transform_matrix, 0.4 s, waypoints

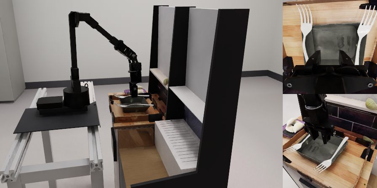R 243 21 69, 2 -8 -100, 6 100 -8, 37. Camera 45 -1062 451, 20 92 -33, 98 -21 0
matrix: -0.998 0.058 0.019 0.243 0.056 0.995 -0.081 0.021 -0.024 -0.080 -0.997 0.069; gripper: 0.037

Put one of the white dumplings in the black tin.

matrix: -0.997 -0.055 0.057 0.283 -0.070 0.952 -0.299 0.174 -0.037 -0.302 -0.953 0.069; gripper: 0.038
